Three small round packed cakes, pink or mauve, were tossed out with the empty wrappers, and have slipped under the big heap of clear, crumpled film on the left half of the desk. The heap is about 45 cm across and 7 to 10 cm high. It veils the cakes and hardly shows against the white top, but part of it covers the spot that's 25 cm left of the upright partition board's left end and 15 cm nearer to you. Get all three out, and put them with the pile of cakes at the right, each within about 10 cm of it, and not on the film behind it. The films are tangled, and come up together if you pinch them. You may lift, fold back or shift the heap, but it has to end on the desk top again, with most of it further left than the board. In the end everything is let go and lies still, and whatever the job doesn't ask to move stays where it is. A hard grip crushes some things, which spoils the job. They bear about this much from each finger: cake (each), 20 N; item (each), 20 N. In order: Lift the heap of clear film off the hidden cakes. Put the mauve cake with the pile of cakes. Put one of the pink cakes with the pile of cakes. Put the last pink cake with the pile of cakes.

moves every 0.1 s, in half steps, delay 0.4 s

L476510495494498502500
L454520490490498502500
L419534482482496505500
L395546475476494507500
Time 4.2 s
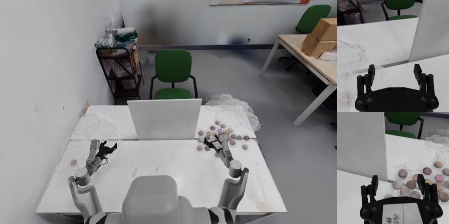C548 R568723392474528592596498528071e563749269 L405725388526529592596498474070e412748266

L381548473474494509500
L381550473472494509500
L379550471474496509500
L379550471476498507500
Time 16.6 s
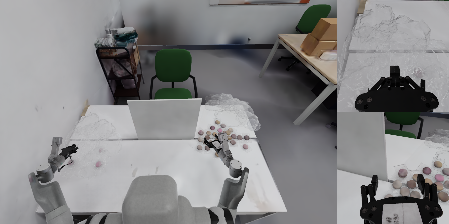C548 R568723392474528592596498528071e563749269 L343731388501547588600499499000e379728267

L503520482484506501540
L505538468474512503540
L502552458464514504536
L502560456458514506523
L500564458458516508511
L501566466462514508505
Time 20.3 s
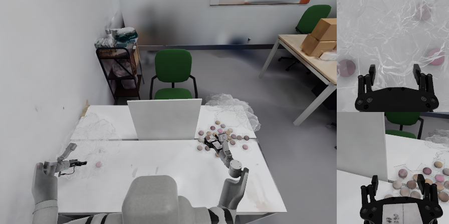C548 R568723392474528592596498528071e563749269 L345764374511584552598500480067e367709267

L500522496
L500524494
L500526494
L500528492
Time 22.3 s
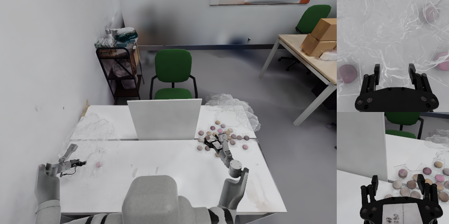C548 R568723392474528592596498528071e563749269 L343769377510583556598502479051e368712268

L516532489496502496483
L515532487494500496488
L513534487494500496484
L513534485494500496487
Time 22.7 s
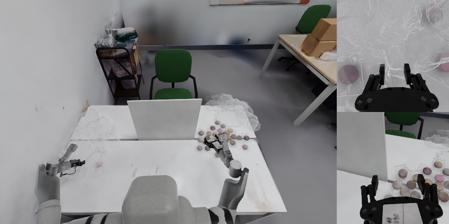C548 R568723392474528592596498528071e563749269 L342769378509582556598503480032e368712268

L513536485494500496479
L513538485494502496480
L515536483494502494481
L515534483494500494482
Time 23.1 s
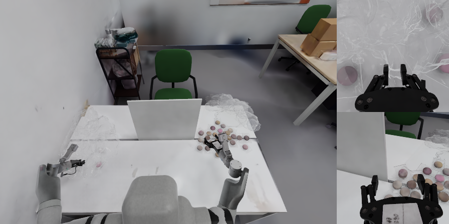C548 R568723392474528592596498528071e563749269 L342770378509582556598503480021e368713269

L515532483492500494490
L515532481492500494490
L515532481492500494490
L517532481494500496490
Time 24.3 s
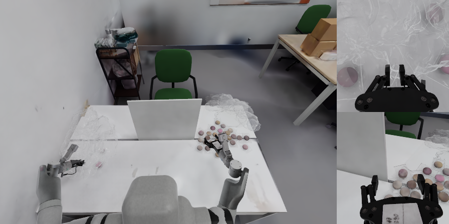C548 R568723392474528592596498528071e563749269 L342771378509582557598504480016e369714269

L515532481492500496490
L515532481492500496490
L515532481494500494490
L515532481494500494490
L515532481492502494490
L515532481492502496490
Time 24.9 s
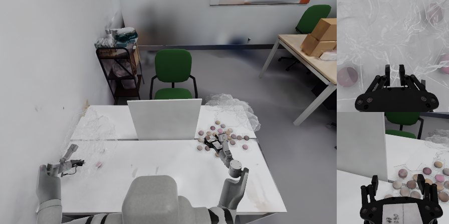C548 R568723392474528592596498528071e563749269 L342771378509582557598503480016e369713269

L515532481492500496490
L515532481492500496490
L515532481494500494490
L515532481494500494490
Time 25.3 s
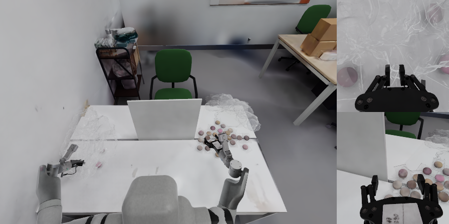C548 R568723392474528592596498528071e563749269 L342771378509582557598503480016e369714269

L515532481492500496490
L515532481492502496490
L515532481492502494490
L515532481492502494490
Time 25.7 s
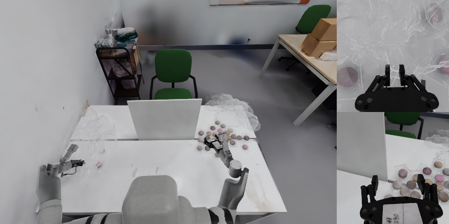C548 R568723392474528592596498528071e563749269 L342771378509582557598503480016e369714269

L515532481492500496490
L515532481494500496490
L515532481494500496490
L515532481492500494490
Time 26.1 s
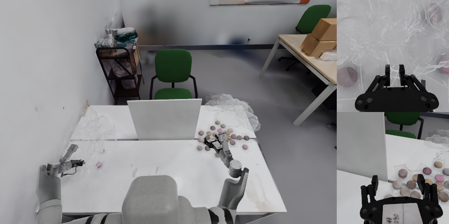C548 R568723392474528592596498528071e563749269 L342771378509582557598503480016e369713269

L515532483492500494490
L515532483492502494490
L515532481492502496490
L515532481494500496490
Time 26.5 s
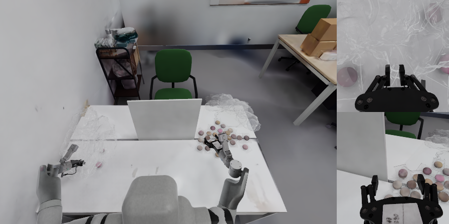C548 R568723392474528592596498528071e563749269 L342771378509582557598504480016e369714269

L515532481494500496490
L515530481492500494490
L515530481492500494490
L515532481492502494490
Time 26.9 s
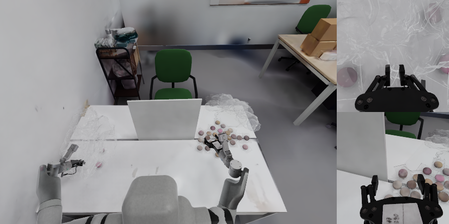C548 R568723392474528592596498528071e563749269 L342771378509582557598504480015e369714269

L515532481492502494490
L515530481492500496490
L515532481492500496490
L513532481494500494490
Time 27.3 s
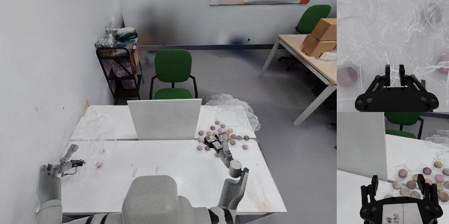C548 R568723392474528592596498528071e563749269 L342771378509582557598504480015e369714269

L513532481494500494490
L513532481494500494490
L513532481492502496490
L513532481492502496490
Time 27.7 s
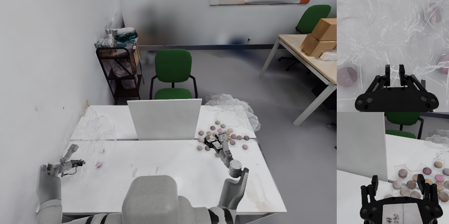C548 R568723392474528592596498528071e563749269 L342771378509582557598504480015e369714269

L513530481492500496490
L513530481492500494490
L513532481492500494490
L515514483494500496490
L517496485494500496490
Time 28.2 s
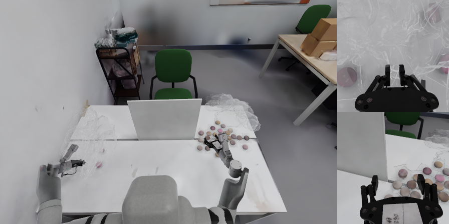C548 R568723392474528592596498528071e563749269 L342771378509582557598503480015e369713269

L515484487494500496490
L512474491
L506462498
L504454502500502500487
L504448506500500498488
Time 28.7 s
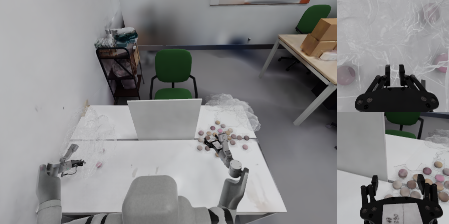C548 R568723392474528592596498528071e563749269 L344769377510583555598502480015e368713268

L504446508502500498489
L507438514
L507438514504500498490
L507440514
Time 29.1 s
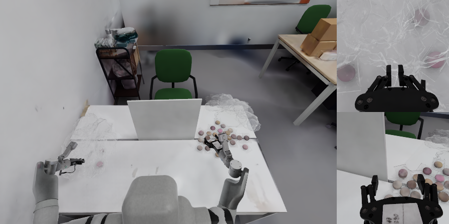C548 R568723392474528592596498528071e563749269 L346761377512583554598499479011e367709268

L505446512504500496490
L504468508
L498492502
hold
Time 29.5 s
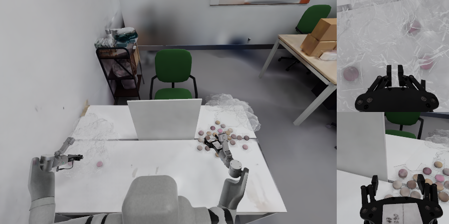C548 R568723392474528592596498528071e563749269 L348750379513582555598498479011e365705269

hold
hold
hold
hold
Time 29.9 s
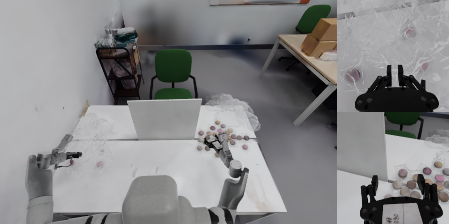C548 R568723392474528592596498528071e563749269 L348745380515581556598497479011e364703270

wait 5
L502476506502496502490
L503452514506494502490
L507424524512494501490
L505410526514490501490
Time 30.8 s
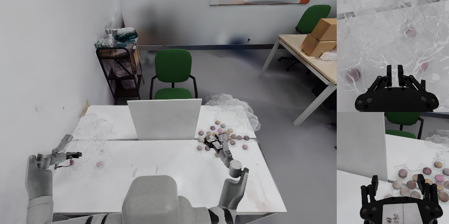C548 R568723392474528592596498528071e563749269 L348745380515581556598497479011e364703270

L507402530516490501490
L509402534516490501490
L510402540516490501490
L512402546516490501490e480432507
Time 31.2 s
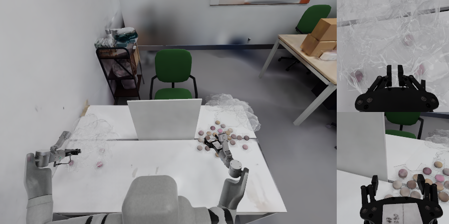C548 R568723392474528592596498528071e563749269 L349735383512579560599498484010e364703271

L504406546512488505490
L504406550512488505490
L511404560514486503490
L509402566516486503490
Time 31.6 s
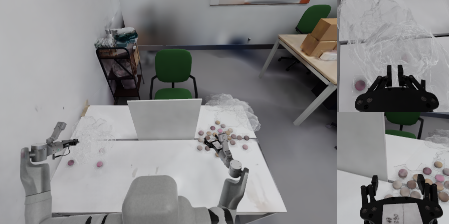C548 R568723392474528592596498528071e563749269 L351715391507571570600498492010e363699275

L515414577516488503490
L522426589516488501490
L530446601516488501490
L533460605516490499490
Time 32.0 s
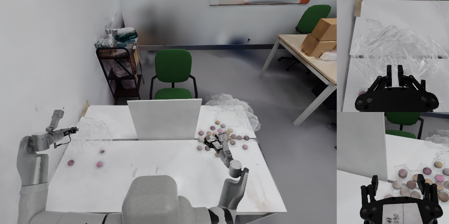C548 R568723392474528592596498528071e563749269 L353698402498565576600500502010e362688282

L535478609516492499490e540496582
L531486609514490501490e541488576
L529496605512490503490
L531496607512490501490
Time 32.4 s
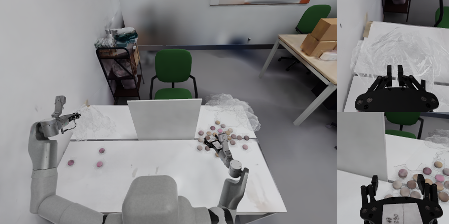C548 R568723392474528592596498528071e563749269 L356685420489556582599502512010e366687298

L528500595510492502490
L528500585510492502490
L517500559506494500490
L514500539502498500490
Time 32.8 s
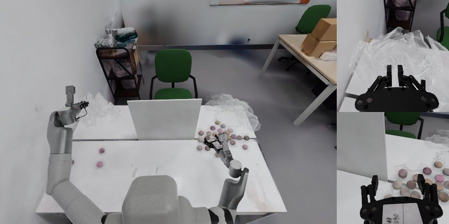C548 R568723392474528592596498528071e563749269 L361682440483547586598501519010e374686313

L503496520
L502498506
L500498500
hold
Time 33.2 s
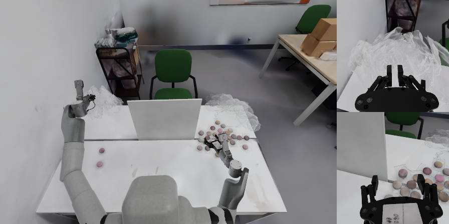C548 R568723392474528592596498528071e563749269 L365683458477542588597500525010e386683326

hold
hold
hold
hold
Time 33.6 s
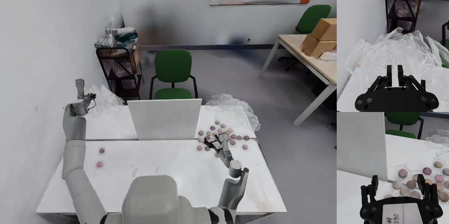C548 R568723392474528592596498528071e563749269 L366682459477541588597500525010e388682327

hold
hold
hold
hold
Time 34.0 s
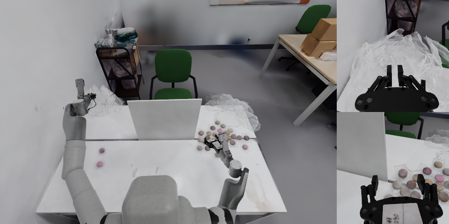C548 R568723392474528592596498528071e563749269 L366682459477541588597501525010e388682327

hold
hold
hold
hold
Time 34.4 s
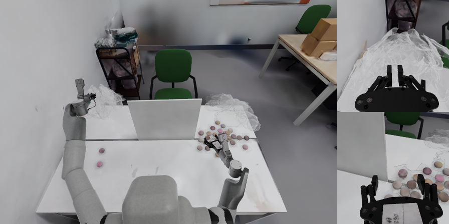C548 R568723392474528592596498528071e563749269 L366682459477541588597501525010e387682327

hold
hold
hold
hold
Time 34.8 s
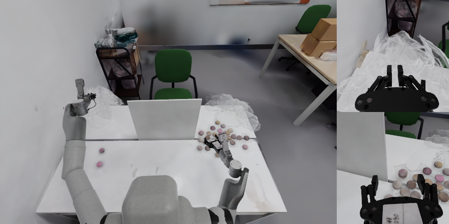C548 R568723392474528592596498528071e563749269 L366682459477541588597501525010e387682327

hold
hold
hold
hold
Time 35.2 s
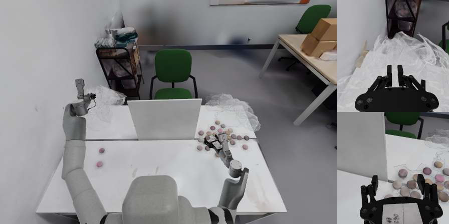C548 R568723392474528592596498528071e563749269 L366682459477541588597501525010e387682327

hold
hold
hold
hold
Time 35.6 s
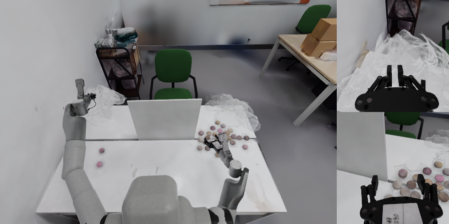C548 R568723392474528592596498528071e563749269 L366682459477541588597501525010e387682327

hold
hold
hold
hold
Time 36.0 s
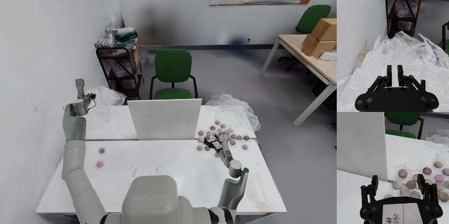C548 R568723392474528592596498528071e563749269 L366682459477541588597501525010e387682327

hold
hold
hold
hold
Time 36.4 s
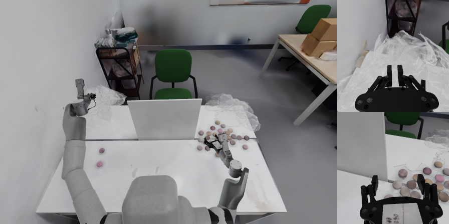C548 R568723392474528592596498528071e563749269 L366682459477541588597501525010e387682327

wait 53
L500524502
L500550502
L498582500500498500491
L498594502
L500604502
L500600500500498500491
L502594500
L502590500
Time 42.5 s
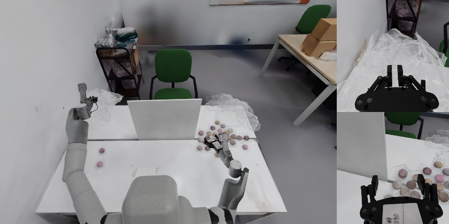C548 R568723392474528592596498528071e563749269 L366693460476540589597500526009e386688326

L502578500e514536499
L504572500496500498491e516532501
L506566500
L502562500
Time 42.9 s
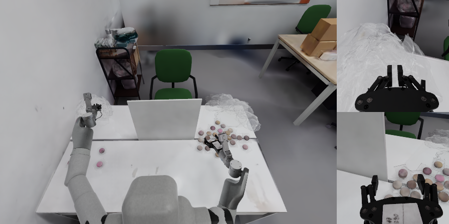C548 R568723392474528592596498528071e563749269 L365711460475539589596500527009e386696323

L502560500496500500491
L504554500
L504532500
L502516498
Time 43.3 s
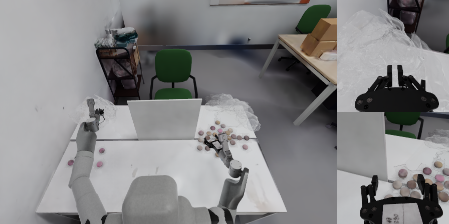C548 R568723392474528592596498528071e563749269 L365724460475540588596500527009e388702323

L502504502
hold
hold
L504498502
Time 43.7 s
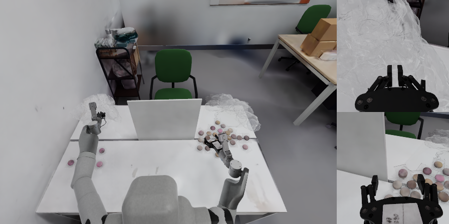C548 R568723392474528592596498528071e563749269 L365732460475541588596500527009e390704323

hold
hold
hold
hold
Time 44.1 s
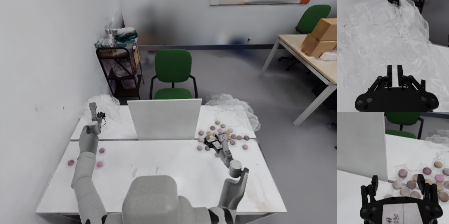C548 R568723392474528592596498528071e563749269 L365733460475542587596500527009e390704323

hold
hold
hold
L500500500500500500540
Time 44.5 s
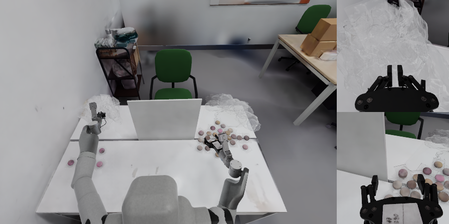C548 R568723392474528592596498528071e563749269 L365733460475542588596500527009e390704324

L500500500500500500540
L500500500500500500540
L500500500500500500533
L500500500500500500520
L500500500500500500509
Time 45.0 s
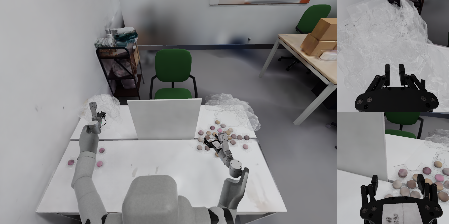C548 R568723392474528592596498528071e563749269 L365733460475541588596500527026e390704324

hold
hold
hold
hold
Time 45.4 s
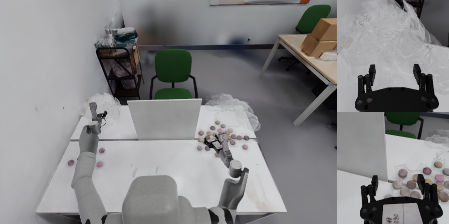C548 R568723392474528592596498528071e563749269 L365733460475541588596500527068e390704324

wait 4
L507478482
L512454463
L499438432504494500500
L490436408504490500500
L457480398500486502500
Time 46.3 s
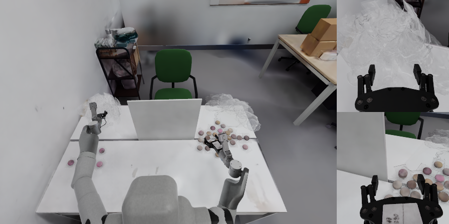C548 R568723392474528592596498528071e563749269 L366732460475542587596500527069e389704322

L427518397500480502500
L411548396498476500500e466528415
L414552400496476500500e472524419
L416558400496478498500
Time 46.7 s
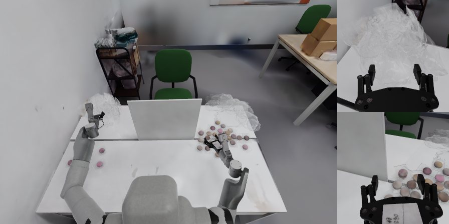C548 R568723392474528592596498528071e563749269 L365721446471540587595499532069e379707310

L418560400496478498500
L417562398494478498500
L421564397492480496500
L421566397492478498500
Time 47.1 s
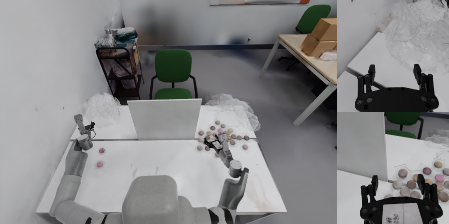C548 R568723392474528592596498528071e563749269 L349728425458541581588499547069e372711294

L423566397492478498500e489486436
L431572397492480496500e491486440
L431574397492480494500
L456582410490486494500
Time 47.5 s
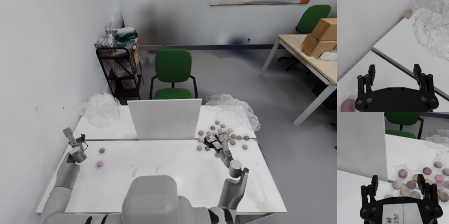C548 R568723392474528592596498528071e563749269 L333740405447545572580498560069e366708279

L479590423490490494500
L502574448490494494500
L511554470494498494500e511524487
L508524490e508518492
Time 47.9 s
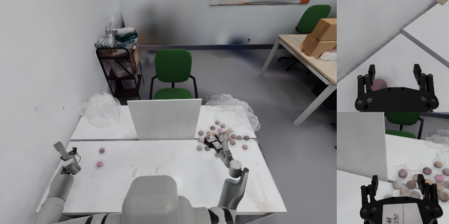C548 R568723392474528592596498528071e563749269 L320755386440550562571498570069e365704268

L504512494
hold
hold
hold
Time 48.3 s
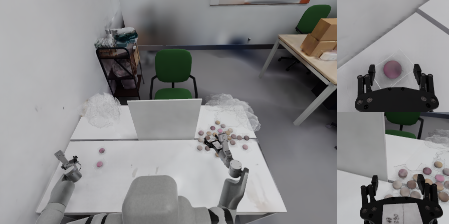C548 R568723392474528592596498528071e563749269 L320767377440555558569500573069e365706264

hold
L496502502
L492508504
L492510504498500500500
L492510504
L492508506498500498500
L494510504
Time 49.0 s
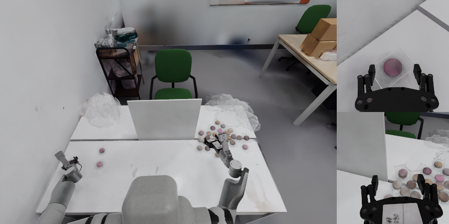C548 R568723392474528592596498528071e563749269 L320768377440555557569499573069e366707264

L494510504
L494512504
L492512504498500498500
L494512504
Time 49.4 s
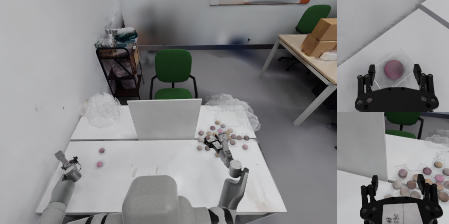C548 R568723392474528592596498528071e563749269 L318770378440556557568500573069e366708265

L494510504
L496512504
L496512504498498498495
L496514502498498498495
